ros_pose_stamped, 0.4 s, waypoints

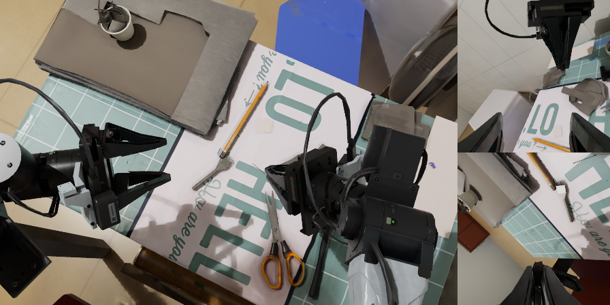R 376 24 164, -10 71 -70, -46 -65 -60, 9. L 273 143 215, 78 -61 -9, -52 -57 -64, 49. Camera 239 -16 826, 17 16 -97, 69 -73 0
right_pose: {position: {x: 0.3763, y: 0.0237, z: 0.1639}, orientation: {x: -0.899, y: 0.200, z: 0.137, w: 0.365}}
right_gripper: {position: 0.0089}
left_pose: {position: {x: 0.2726, y: 0.1432, z: 0.2152}, orientation: {x: -0.573, y: 0.465, z: -0.675, w: 0.012}}
left_gripper: {position: 0.0492}

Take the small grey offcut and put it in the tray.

right_pose: {position: {x: 0.3923, y: 0.0009, z: 0.1277}, orientation: {x: -0.972, y: 0.093, z: -0.103, w: 0.189}}
right_gripper: {position: 0.0064}
left_pose: {position: {x: 0.2703, y: 0.1431, z: 0.1857}, orientation: {x: -0.596, y: 0.486, z: -0.639, w: 0.002}}
left_gripper: {position: 0.0504}
